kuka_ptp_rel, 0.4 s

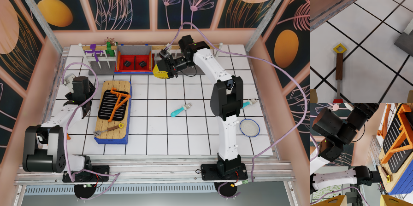R joints 18 126 117 -68 -77 5, 380 -11 231, -26 94 -21, 17 -17 -97, 28. L joints -3 80 39 2 -27 -31, 374 362 120, 72 42 -56, 58 -80 16, 70. Camera -164 1 945, 48 0 -88, -1 -100 0

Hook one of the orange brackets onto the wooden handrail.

R: GRIP(28.0)
L: PTP_REL {A1 1.36, A2 -4.31, A3 -0.64, A4 -12.09, A5 -3.24, A6 -9.87}
L: GRIP(70.6)
